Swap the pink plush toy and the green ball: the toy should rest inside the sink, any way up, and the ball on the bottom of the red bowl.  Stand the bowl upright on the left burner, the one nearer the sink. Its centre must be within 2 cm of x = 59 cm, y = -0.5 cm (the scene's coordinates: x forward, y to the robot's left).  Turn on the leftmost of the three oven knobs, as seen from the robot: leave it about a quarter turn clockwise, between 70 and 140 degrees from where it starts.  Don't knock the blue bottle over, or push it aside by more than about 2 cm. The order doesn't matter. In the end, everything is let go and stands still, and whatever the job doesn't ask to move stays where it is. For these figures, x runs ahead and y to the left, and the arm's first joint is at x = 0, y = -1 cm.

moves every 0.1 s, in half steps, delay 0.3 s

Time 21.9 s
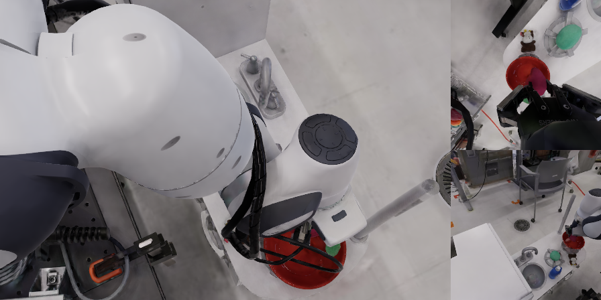C571 R537713288507599492526506596038e462560277

R417464583510500510490
R433468558507502510490
R434470560507502510490
R434470564509502509490
R428470574510500510490
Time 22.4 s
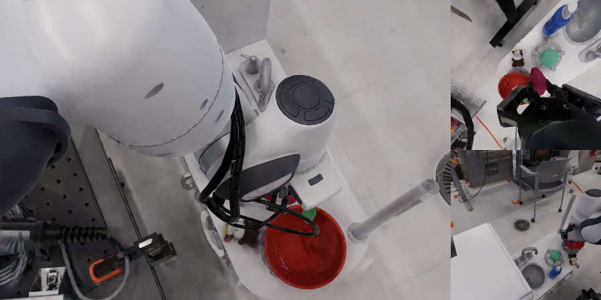C571 R526710303502600496524503597038e460553281

R439470560506500508490
R438470562506500508490
R435470566508500507490
R429470576509500509490
R440470557508502507490
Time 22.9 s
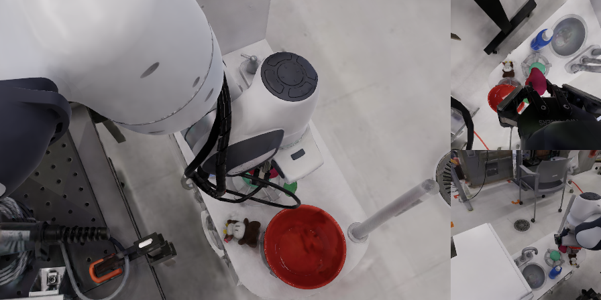C571 R518710315499600502523499597038e459553283

R441470559506502508490
R439470564508500507490
R433472574509500509490
R442472558506500508490
R442474560506500508490
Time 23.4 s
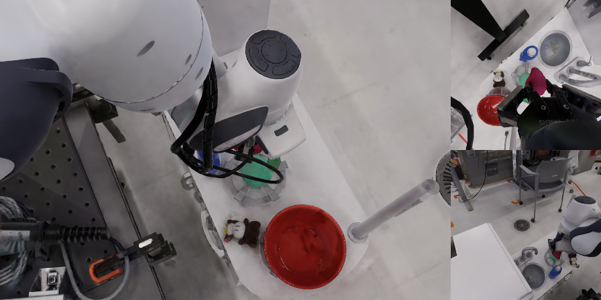C571 R511710327495600507522494597038e459552285

R440478566508500507490
R434480576509500509490
R445482559506500508490
R446496560506500508490
R447510562506500508490
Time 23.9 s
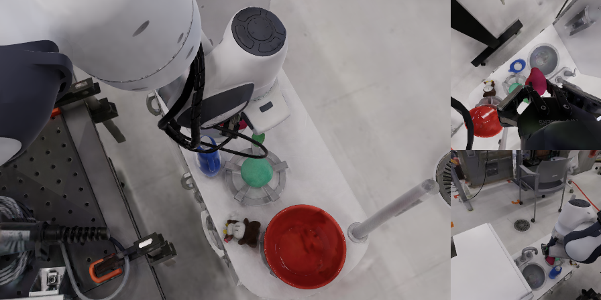C571 R503709340491599512521490597038e458552287

R444522570508500507490
R455546565507500505490
R466566556506502503490
R477580546
R488560533
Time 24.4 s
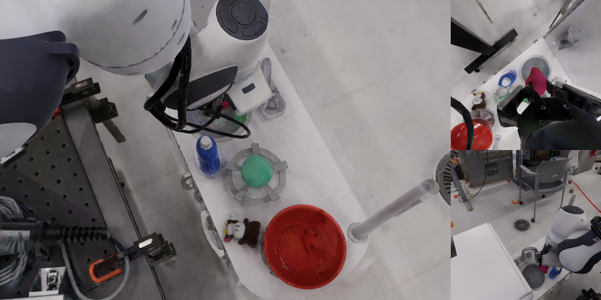C571 R493712352487598517519486597038e458557291

R494562528
R500566525
R500576525
R500558521
R500566521
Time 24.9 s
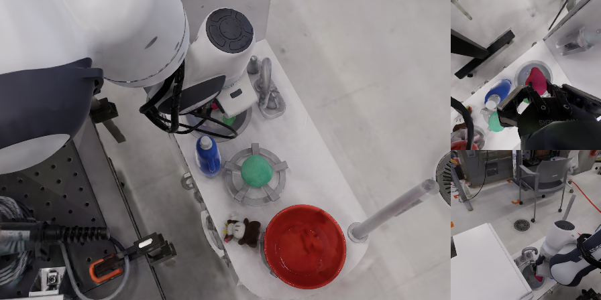C571 R490725356486597519520484597038e457569294

R501568520
R504570520
R504554516
R504548516
R505538513
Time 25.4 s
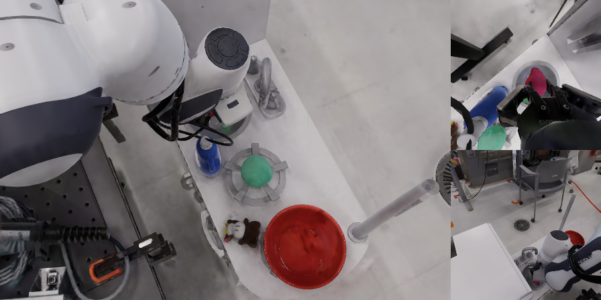C571 R489739358486597519522484596038e456582295

R505532513
R504528512
R501522511
R499514507497496504490
R499512503496496505490
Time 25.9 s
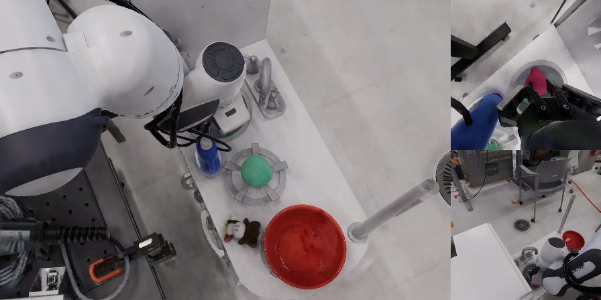C571 R489749359488597520522483596038e453593296

R501514497496496505490e489516508
R500516496496498505490
R501520493
R502518490496498505490
R500514487496496505526
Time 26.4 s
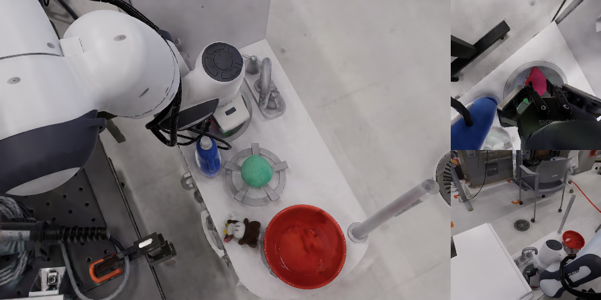C571 R489752361488597520521482596038e451598297

R501510486496496505526
R501508484496498505526
R501504488496498505519
R498496496497498504510
R499490503
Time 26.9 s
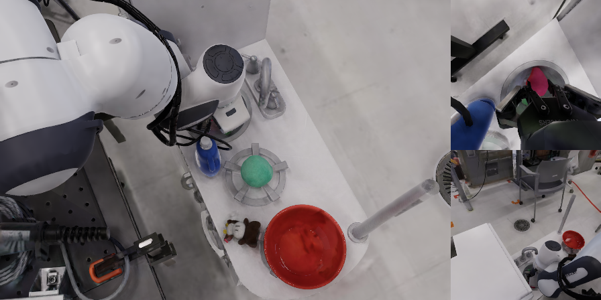C571 R489754361488597520521483596050e449600298

R497490504
R495492503
R495492503
R496492505
R496492505
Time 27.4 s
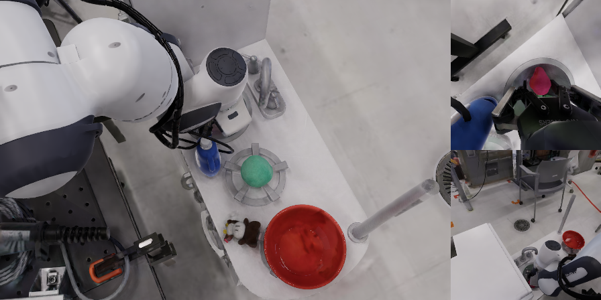C571 R490755360487597519521484597064e449601298

R495492503
R496494500
R495496498
R494498497
R494498497
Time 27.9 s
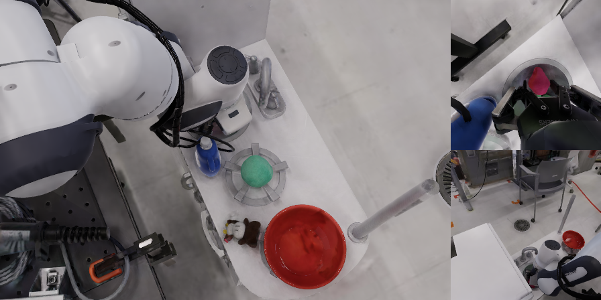C571 R490755360487597519520484597064e449601298

R496498497
hold
hold
R504500498
R504502498
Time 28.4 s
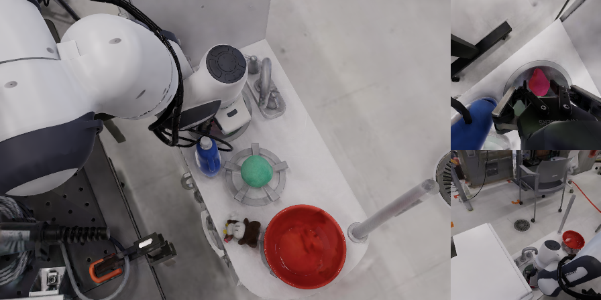C571 R489754360486597519520484597064e449600298

R504502498
R504502498
R504502498
R504502498
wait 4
R504478495503500501500
R507452492
R512414484505500502500
R512384480506498503500
R510356476507498505500
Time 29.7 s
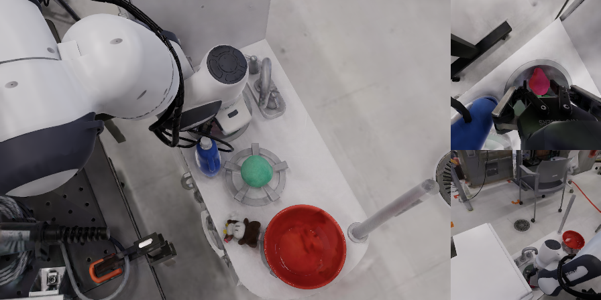C571 R489754360486597519521484597064e450598297

R506338472506496506500
R497328468505494504500
R491326466502494504500
R499342446500486500500
R511360426495480496500
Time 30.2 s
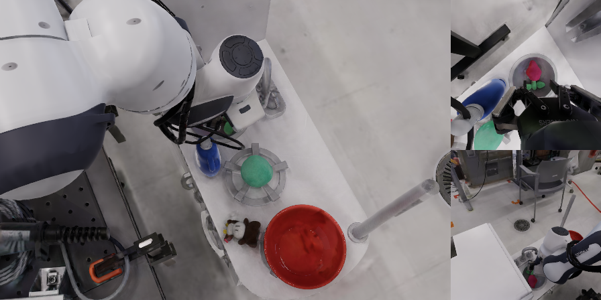C571 R495735357486596522523481595064e457581292

R525406414494476492508
R531444409491472491508
R538476410491470491506
R527492436492476493500
R532496440492476493505
